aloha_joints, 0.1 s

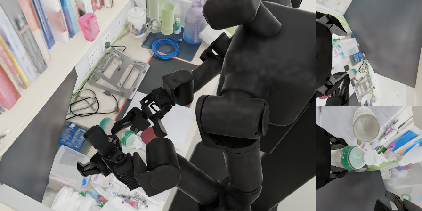R joints -16 -12 68 -98 60 21 27, 357 198 156, 52 72 -47, 46 23 86, 57. L joints 22 9 25 -152 -13 70 -51, 362 335 286, 80 -22 -56, -27 -96 -1, 107. Camera 23 588 1094, 23 -51 -83, -91 -41 0
[0.379, 0.162, 0.445, -2.654, -0.228, 1.219, -0.893, 1.00, -0.281, -0.208, 1.186, -1.712, 1.044, 0.364, 0.465, 0.54]

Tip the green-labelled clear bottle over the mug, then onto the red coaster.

[0.379, 0.162, 0.445, -2.654, -0.228, 1.219, -0.893, 1.00, -0.221, -0.255, 1.118, -1.798, 0.911, 0.365, 0.491, 0.15]
